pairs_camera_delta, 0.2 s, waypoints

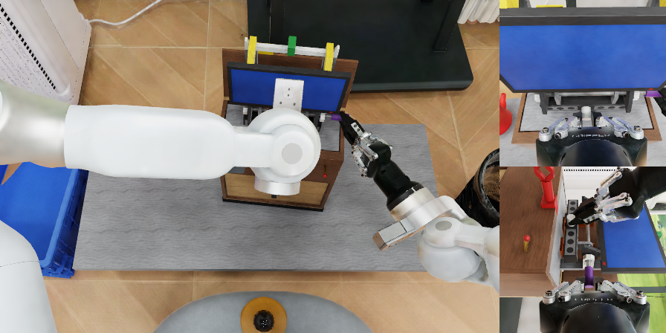R 172 -89 835, -52 -77 36, 0 -43 -90, 14. L 60 -70 855, 6 -17 98, 99 10 -4, 15. Camera 1233, 0 -43 -90

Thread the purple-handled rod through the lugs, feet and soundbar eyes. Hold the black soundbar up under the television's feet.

R: position x=-8 y=+0 z=+1 rotation rx=-0.1 ry=-0.2 rz=-0.1 grip=-14 | L: position x=+0 y=+0 z=+0 rotation rx=-0.1 ry=+0.0 rz=+0.1 grip=-15
